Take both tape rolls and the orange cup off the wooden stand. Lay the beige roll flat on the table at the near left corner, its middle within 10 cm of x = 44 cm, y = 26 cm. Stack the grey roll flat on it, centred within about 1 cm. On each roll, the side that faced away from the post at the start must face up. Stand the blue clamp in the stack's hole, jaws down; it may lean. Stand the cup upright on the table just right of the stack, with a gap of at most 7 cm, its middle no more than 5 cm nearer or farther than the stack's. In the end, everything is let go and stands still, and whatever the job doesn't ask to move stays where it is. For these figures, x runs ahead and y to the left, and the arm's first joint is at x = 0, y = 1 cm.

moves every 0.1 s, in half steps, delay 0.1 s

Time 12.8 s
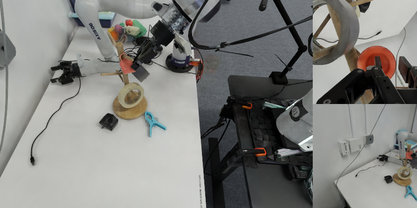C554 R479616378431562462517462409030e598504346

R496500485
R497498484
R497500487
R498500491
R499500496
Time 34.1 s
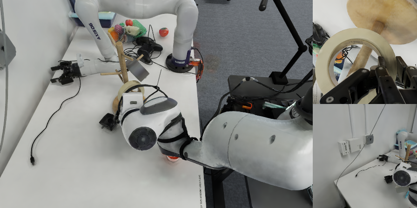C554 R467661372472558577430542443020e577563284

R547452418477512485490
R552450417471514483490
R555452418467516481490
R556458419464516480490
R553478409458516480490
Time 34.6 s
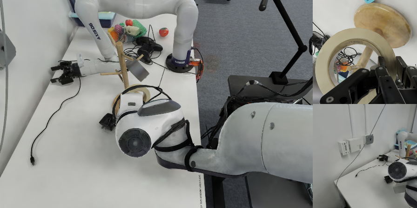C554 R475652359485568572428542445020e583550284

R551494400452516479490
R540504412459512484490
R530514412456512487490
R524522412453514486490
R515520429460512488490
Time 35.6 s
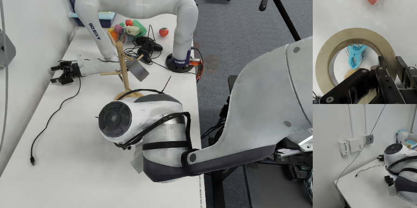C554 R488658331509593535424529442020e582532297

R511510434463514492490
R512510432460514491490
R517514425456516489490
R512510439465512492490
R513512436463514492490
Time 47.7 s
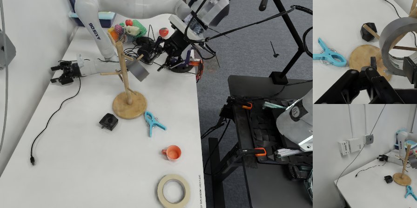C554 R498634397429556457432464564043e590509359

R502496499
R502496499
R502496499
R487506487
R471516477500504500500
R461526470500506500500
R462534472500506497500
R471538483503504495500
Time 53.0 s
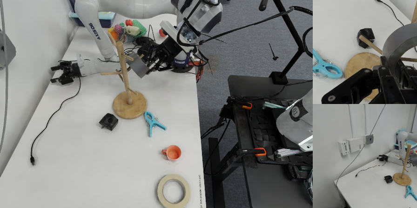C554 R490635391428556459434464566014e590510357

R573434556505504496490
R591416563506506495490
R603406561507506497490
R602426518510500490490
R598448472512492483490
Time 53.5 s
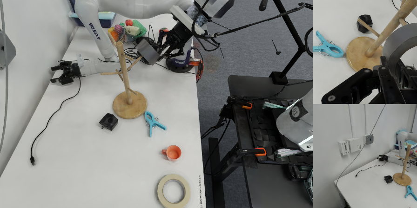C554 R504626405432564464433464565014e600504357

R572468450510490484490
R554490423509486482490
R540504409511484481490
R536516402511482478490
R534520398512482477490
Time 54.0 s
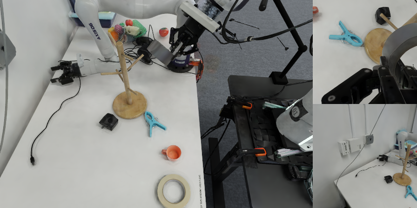C554 R514625396443574464424469557014e612499354

R534520398514482479490
R535520400514482479490
R534520398514482479490
R534520398515482480490
R534520398515482480490
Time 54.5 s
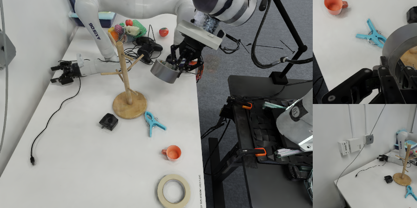C554 R519631377462586467412478543014e617498350

R528512426510488487490
R526514428510488487490
R527516425510486487490
R528522413513484484490
R523516430508488488490
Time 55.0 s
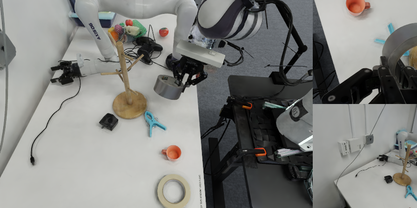C554 R523635364475592471407484532014e618497347

R522518426511488488490
R524522424511486488490
R525526413514484486490
R522520431510488490490
R521524430510488490490
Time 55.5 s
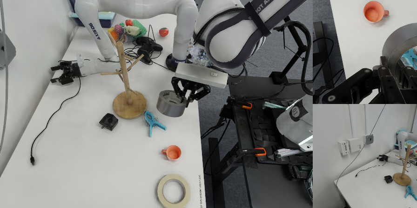C554 R525639349484596477403489522014e618497344

R519530428511488488490
R520536420514486486490
R517532438511490488490
R513538433511488488490
R513540433514488489490
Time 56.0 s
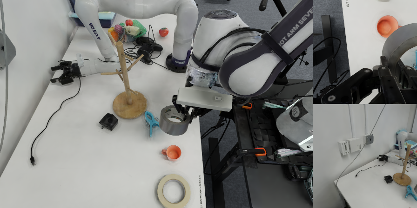C554 R527643336491598484401493513014e615497341

R511544422516484487490
R508536437511488491490
R503538433511488491490
R499540432512488490490
R499544422515486490490
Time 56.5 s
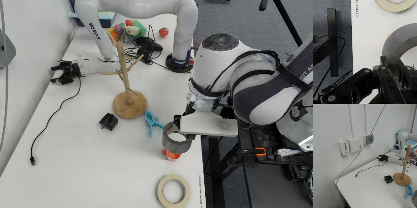C554 R529648324496600492400497504014e610499337

R498538437511490491490
R497540433512490493490
R496542431512488493490
R494546423515486493490
R497540438512490493490
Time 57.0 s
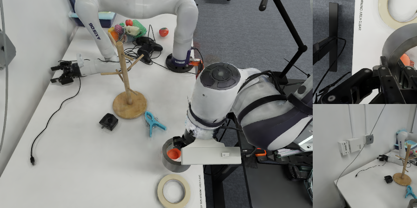C554 R528652310498600500400498496014e604502333

R496544437512490493490
R494546435515488493490
R493548434516486495490
R496556444515488493490
R497560461514492492490
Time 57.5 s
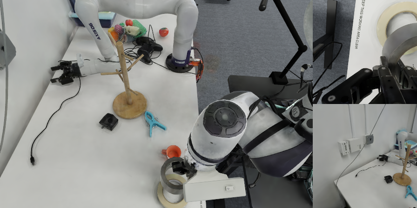C554 R527658296497600506401498487014e597506326

R497560480514496492490
R496546498512498493490
R496542508511498494490
R497538512508500494490
R500536513506500495490
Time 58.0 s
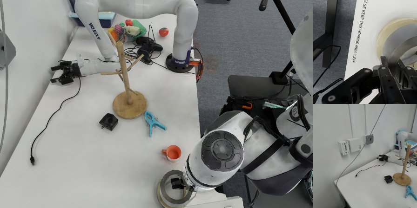C554 R527666292499600509401500485014e591510321

R500530513506500495490
R500530510505500496490
R500530510
R500532510
R500534510
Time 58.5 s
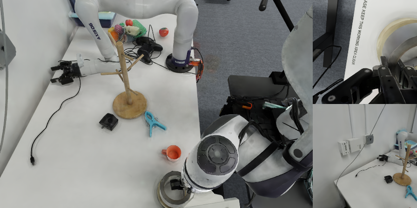C554 R527668292500600509401501485014e589512320

R500528510
R500522510
R500516510
R500514510
R502512512
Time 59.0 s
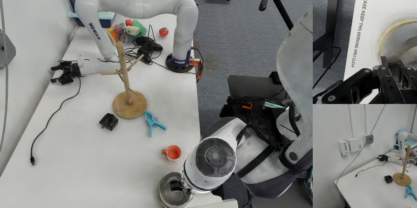C554 R527671292500600510401501485014e587514318

R502512512
R501508507
R501504504
hold
hold
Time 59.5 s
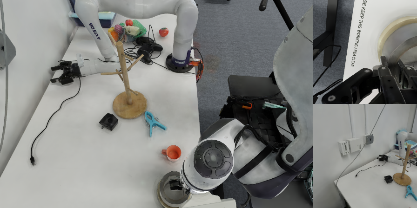C554 R527673293501599511401502485014e586515318

hold
R503498500
R504498502
R504498502
R503498503
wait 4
R500496500500500500525
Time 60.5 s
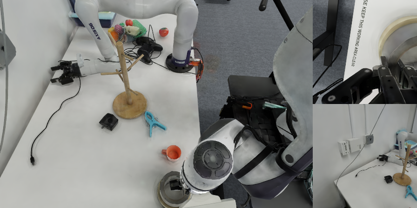C554 R527673293501599511401503485014e586515317

R500496500500500500525
R500496500500500500525
R503498500500500500517
R503498500500500500508
hold
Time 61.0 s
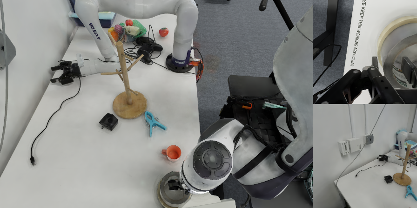C554 R526672293501599511401503485039e587514318

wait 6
R504472499
R502444496
R488416514
R476400534501500502500
R465424559501502502492
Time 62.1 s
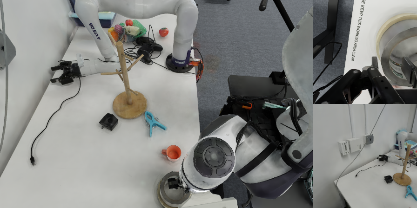C554 R525666293501599513401503486039e590512320

R457456581500502500492
R453490592500502500494
R464508570
R463518566500500500500
R456524563500500500500
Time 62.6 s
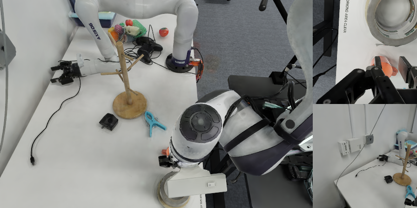C554 R518657308500599514401502489030e594507326

R447530571501500502500
R451530557
R444534561503500503500
R438538563503500503500
R428544570503502503500
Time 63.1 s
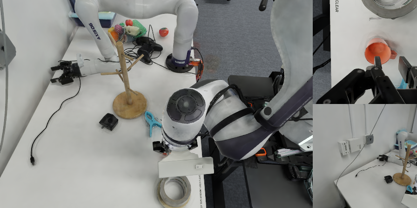C554 R514659320501599517400502492030e591509328

R437540556
R435544560503500503500
R435548563504502505500
R431552571505502503500
R438548557
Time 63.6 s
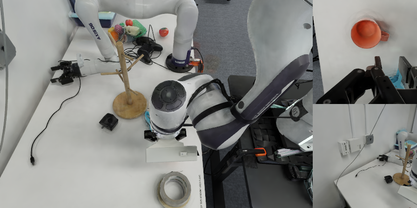C554 R507662332502598520400502497030e585513328

R441548555503500503500
R445546547503500503500
R448544544504500505500
R453542540
R458540534
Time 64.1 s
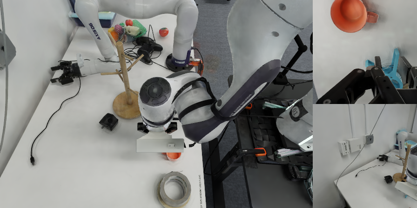C554 R501666341502597524400502500030e579517329

R461538528501498504500
R463536524
R465534523
R466532522
R466532522500498503500
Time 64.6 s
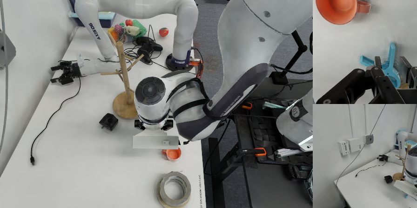C554 R498668344502597525400502502030e577519329

R468532521
R471530515
R476528512
R478526508
R479524506
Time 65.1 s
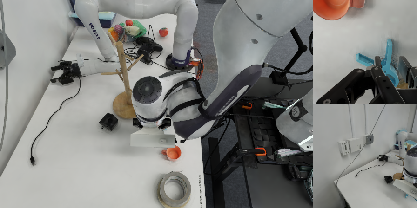C554 R497669346502597526400501502030e575521329

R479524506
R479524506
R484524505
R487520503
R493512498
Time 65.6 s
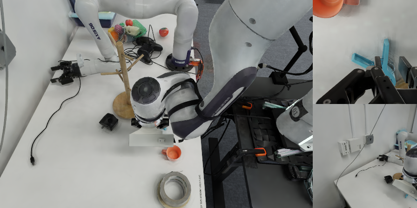C554 R495671348501597526400501501030e574522329

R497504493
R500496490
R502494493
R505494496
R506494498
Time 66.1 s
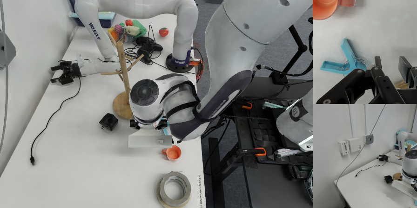C554 R494673347500597525400500500030e572524329

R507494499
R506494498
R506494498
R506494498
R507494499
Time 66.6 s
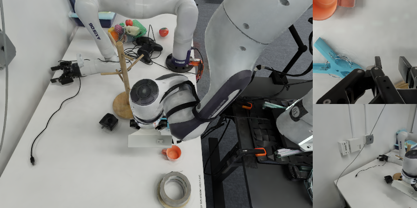C554 R494673347500597525400500501030e572524329

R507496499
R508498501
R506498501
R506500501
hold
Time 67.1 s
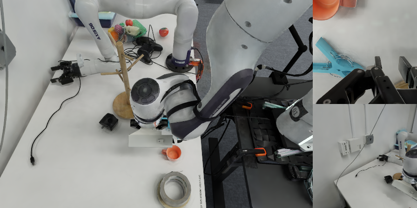C554 R494672347500597524400500501030e573523329

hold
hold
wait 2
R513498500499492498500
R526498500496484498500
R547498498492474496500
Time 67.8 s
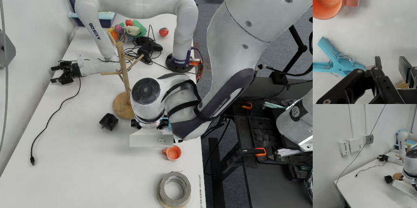C554 R496673347501597524400502498030e574522330

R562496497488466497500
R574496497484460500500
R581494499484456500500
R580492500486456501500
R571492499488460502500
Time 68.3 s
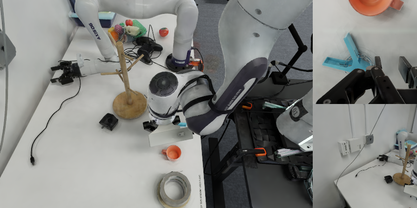C554 R509673346500599516403504475030e577518335

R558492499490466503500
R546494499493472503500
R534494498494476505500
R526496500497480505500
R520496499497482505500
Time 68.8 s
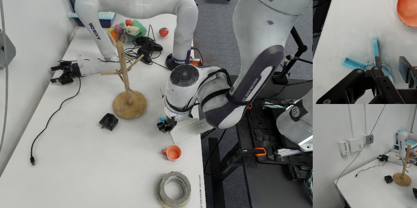C554 R519673346499599510409503459030e581514339

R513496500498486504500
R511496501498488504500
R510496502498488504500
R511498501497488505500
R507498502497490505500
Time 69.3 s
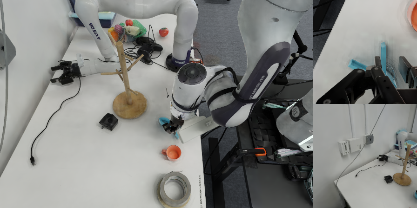C554 R522673346498600508412502453030e583513341

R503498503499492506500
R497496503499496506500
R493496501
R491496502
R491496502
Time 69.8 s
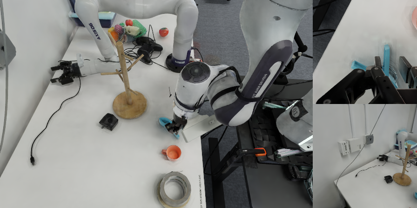C554 R523673346497600507413501451030e583512342

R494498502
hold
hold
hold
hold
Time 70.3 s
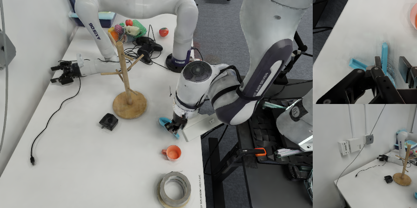C554 R523673346496600507414500450030e583512342

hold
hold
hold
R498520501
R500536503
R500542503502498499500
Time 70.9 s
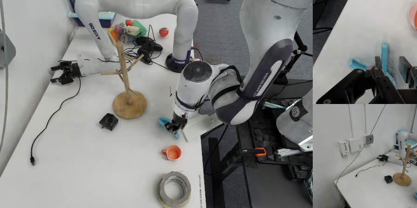C554 R523673346495600507413499450030e583513342

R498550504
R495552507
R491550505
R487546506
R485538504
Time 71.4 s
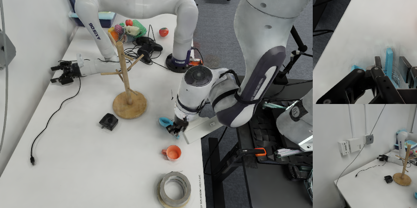C554 R524678346496600506413500450030e579516342

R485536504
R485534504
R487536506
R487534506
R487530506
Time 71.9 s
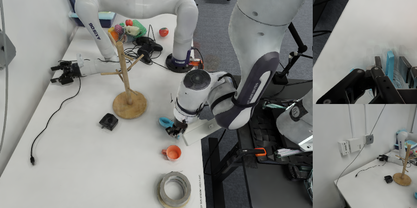C554 R524681346496600506413500450030e577518342

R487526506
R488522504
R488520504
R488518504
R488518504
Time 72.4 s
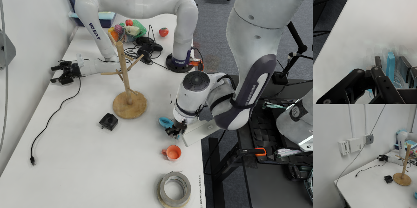C554 R524683347496600507413500450030e575519341

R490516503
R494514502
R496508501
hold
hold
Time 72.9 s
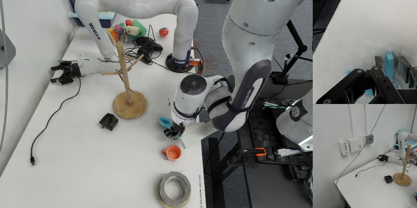C554 R522685347496600508414501449030e573521340

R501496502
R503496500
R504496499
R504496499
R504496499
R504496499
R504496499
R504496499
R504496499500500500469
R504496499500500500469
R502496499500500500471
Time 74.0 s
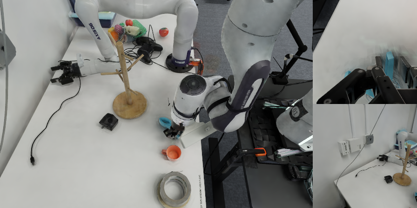C554 R522685347496600508414501449020e573521340

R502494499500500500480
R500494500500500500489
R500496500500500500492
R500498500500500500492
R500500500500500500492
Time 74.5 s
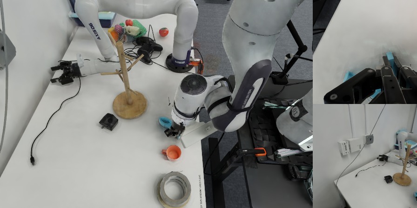C554 R522685347496600508414500449008e575520340

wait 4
R500474500
R500450500
R500410487495500494492
R504378473493502488492
R502376445481506477492
R502384426475508469492
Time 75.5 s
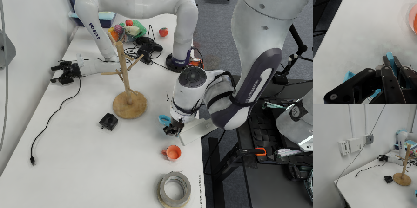C554 R521675344498600505413501452008e580515342

R501408415470510463492
R493432411467510462492
R488458430473506470492
R482468433473506470492
R481468428471508467492
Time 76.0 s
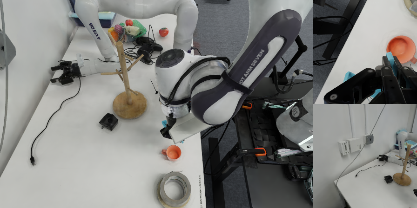C554 R523658328519597488410513457008e590508344

R480478439475506472492
R473476432471506470492
R472474427468506467492
R474482439472506471492
R467478434469506468492
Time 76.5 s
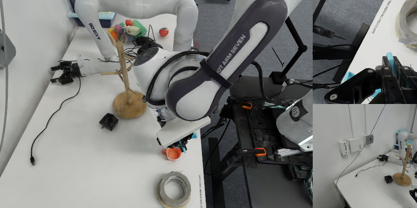C554 R523651315536589473412523459008e586510345

R470474427468506464492
R472480443473506470492
R467478437469506468492
R468474431467508462492
R466468422463508458492
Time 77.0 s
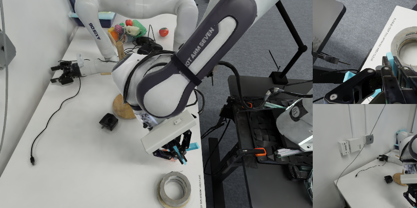C554 R522645302551576459416532456008e578517347

R462466418461508454492
R458468419460508453492
R457470421460506453492
R458492431464506455492
R458512441467504459492
